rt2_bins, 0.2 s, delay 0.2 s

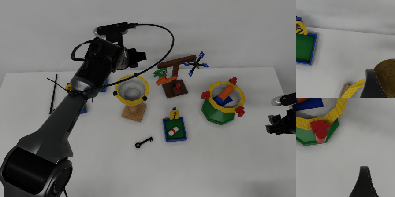R 296 -339 189, 61 -8 -78, 16 -96 22, 46. L 478 119 252, 60 -11 -79, 0 -99 14, 38. Camera 18 67 782, 52 -2 -86, -4 -100 0

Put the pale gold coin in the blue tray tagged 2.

0 128 128 128 128 128 128 138 144 147 91 130 136 142 170
